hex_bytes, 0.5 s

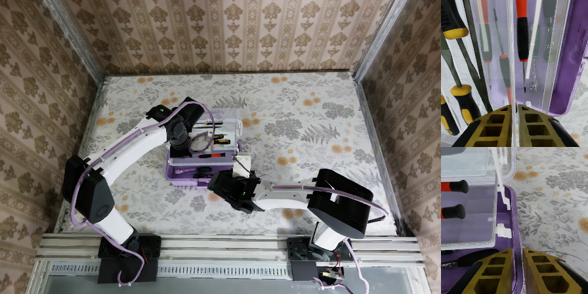R 30 873 396, 5 58 81, 100 -2 -5, 9. L -154 805 441, 0 98 21, -1 21 -98, 3. Camera 954, -4 87 49, 100 5 0

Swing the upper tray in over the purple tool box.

8028028027FC7EE807B7F7F67E97F37E28057AAFFF
